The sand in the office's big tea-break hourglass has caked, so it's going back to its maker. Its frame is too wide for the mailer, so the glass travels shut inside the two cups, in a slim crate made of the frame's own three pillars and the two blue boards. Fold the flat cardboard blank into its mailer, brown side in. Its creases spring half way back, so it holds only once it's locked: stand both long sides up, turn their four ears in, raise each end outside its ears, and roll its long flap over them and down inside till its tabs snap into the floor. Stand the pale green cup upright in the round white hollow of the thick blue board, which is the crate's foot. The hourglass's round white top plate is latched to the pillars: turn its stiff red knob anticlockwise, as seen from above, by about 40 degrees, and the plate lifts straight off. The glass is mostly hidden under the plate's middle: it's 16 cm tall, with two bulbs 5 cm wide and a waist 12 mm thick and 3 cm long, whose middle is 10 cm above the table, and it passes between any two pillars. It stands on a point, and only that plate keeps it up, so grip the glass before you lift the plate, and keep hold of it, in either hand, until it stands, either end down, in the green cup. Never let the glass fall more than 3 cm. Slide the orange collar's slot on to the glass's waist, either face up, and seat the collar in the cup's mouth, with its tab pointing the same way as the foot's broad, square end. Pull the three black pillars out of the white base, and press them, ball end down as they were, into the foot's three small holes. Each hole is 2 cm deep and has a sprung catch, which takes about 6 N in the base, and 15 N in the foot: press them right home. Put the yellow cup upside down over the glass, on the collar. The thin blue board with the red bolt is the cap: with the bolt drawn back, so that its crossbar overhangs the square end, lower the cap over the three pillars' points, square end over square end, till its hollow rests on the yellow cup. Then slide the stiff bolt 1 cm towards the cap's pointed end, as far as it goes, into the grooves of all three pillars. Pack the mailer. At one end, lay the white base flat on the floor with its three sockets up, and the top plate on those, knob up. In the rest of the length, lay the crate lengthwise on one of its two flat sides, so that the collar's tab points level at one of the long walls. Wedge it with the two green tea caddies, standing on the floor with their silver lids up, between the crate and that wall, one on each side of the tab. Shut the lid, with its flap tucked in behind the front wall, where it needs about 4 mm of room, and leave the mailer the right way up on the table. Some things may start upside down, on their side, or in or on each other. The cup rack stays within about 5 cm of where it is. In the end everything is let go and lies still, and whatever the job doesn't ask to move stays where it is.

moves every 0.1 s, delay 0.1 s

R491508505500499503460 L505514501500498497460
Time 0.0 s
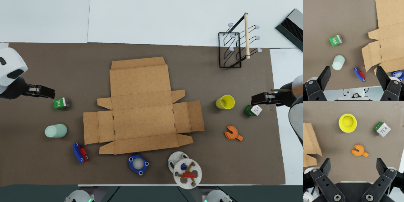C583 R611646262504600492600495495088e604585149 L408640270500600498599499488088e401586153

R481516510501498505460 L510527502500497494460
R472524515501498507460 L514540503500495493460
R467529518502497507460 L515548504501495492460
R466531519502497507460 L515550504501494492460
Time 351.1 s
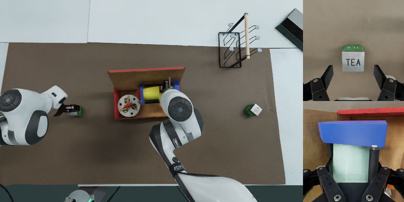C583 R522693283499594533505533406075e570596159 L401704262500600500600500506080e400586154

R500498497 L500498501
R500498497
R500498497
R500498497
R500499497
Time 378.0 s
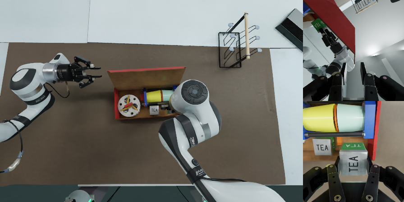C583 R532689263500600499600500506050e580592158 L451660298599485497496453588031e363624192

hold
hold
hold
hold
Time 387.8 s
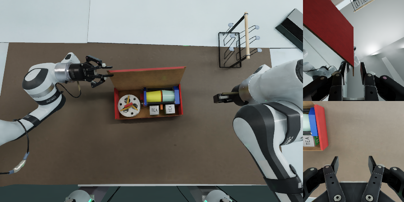C583 R580661268498600501600502505061e600585149 L465657298599485497495450587031e367623193

R513492497498499497500
R512492497498499497500 L501501500500500500470
R511492497499499497500 L501501500500500500470
R511492497 L501501500500500500471
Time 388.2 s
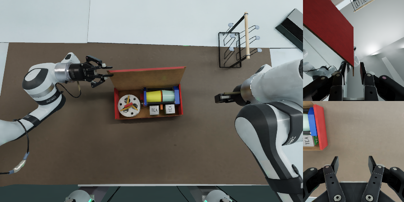C583 R581660268499600501600501505061e601585149 L465657298599485497495450587014e367623193

R509493498 L501501500500500500486
R506496498
R504498499
hold
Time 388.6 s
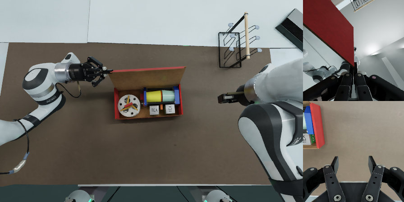C583 R584658267500600500600500506061e601585149 L465657298599485497495450587003e367623193

hold
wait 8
L501500491508500500497
L502500481516500501497
L503500472522500501497
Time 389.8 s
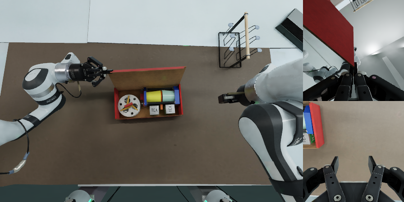C583 R584658267501600500600499506061e601585149 L465658298599485497494445583003e366622193

L503500465524501502497
L503502461525501503497
L503504460526502504497
L503506460526502504497
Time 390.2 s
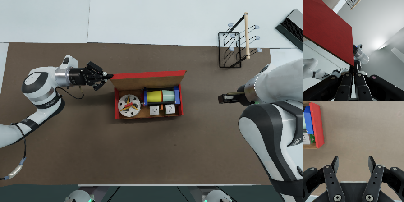C583 R584658267501600500600499506061e601585149 L465658290599486495493425566004e365619190

L503507460526502505497
L503509461526502505497
L502511462527502505497
L502513464527502506497
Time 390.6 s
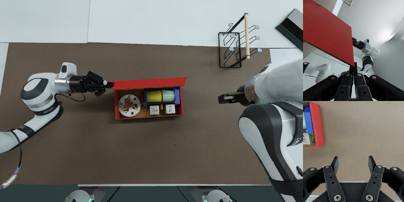C583 R584659267501600500600499506061e601585149 L466660281599489492494411544004e364615185

L502514466528501506497
L502515468528501506497
L501516470528501506497
L501517472528501506497e504483483
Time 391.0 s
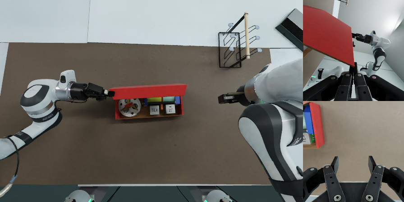C583 R584659267501600500600499506061e601585149 L467663273599493490495402518004e363611181

L501517474528501506497e505483484
L501518476528500507497
L501518477527500507497
L501519479527500506497
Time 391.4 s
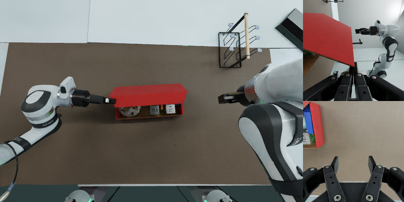C583 R584659267501600500600499506061e601585149 L467668266599498489497400491004e364608178

L501519481527500506497
L500519483528500506497
L500519484528500506497
L500519486528500506497
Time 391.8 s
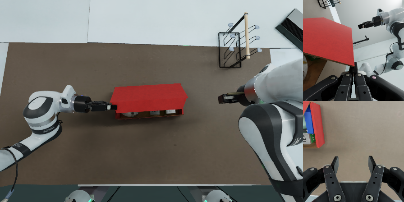C583 R584659267501600500600499506061e601585149 L468674261599502490498407464004e364606175

L499519487528500506497
L499518489528500506497
L499517490528500506497
L499516492528500506497
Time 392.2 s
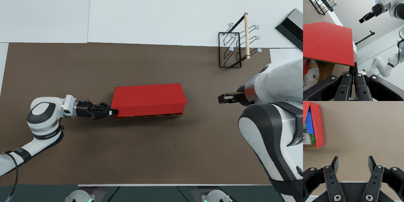C583 R584658267501600500600499506061e601585149 L468680257599506492501420440004e363605173

L499515494528500506497
L499513496528500506497
L499511497528500505497
L499509499528500504497
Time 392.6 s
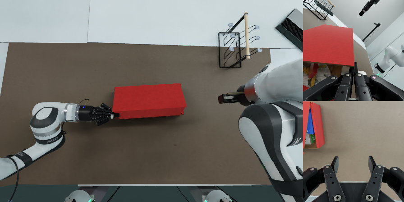C583 R584659267501600500600499506061e601585149 L468687254599512495504439421004e362605172

L499508500528500503497
R486502499499500501460 L499505502528500502497e497499495
R472504497499500501460 L499502503528500501497e495500496
R458507496499501501460 L499499504525500500497
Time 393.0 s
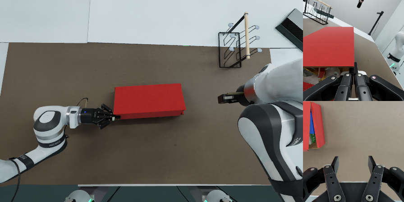C583 R582659267501600500600499507044e600585149 L468692253599517499506463407004e362604172

R450509496500501501460 L498496504522500500497
R448510497500501501472 L498494505520500500497
R461509499499500501480 L498491504515500499497
R462510500499501501492 L499492503512500498497
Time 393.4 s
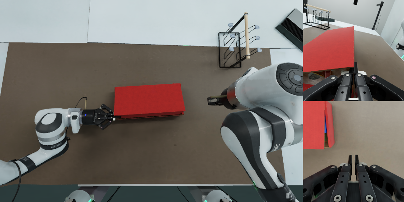C583 R568660264501600501600499507000e598585149 L468695253598519503506482402004e362604172

R460511501 L499493503511500498497
R453512500 L499495502511501497497
R460511501 L499493502509501497497
R459512501 L499493503508500496497
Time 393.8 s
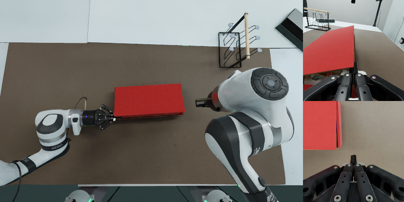C583 R557663263501600501600499507000e596585149 L468697253598521504506490401004e362604172

R457513502 L499494503508500496497
R451514502 L499495503508500496497
R459511503 L499493503506500496497
R458513504 L499493503505500496497
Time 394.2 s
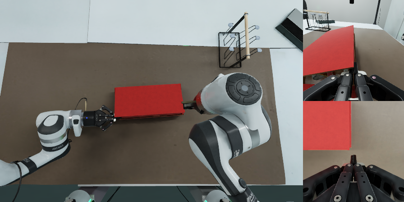C583 R547666262501600501600499507000e592586151 L468698252598521505506495400004e361605172

R456515504 L499494503504500496497
R452518503 L499496502504500496497
R460515504 L499495502504500495497
R460519504 L499496502503500495497
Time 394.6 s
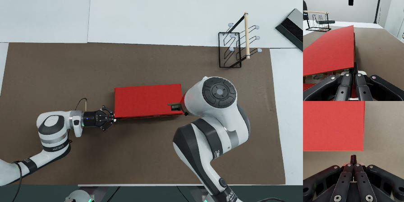C583 R536670261501600501600499507000e588588153 L468699252598521505506497400004e360606172

R459523504 L499496502502500495497
R456526503 L499497502502500495497
R464522503 L499496503502500495497
R469524504 L499496503501501495497
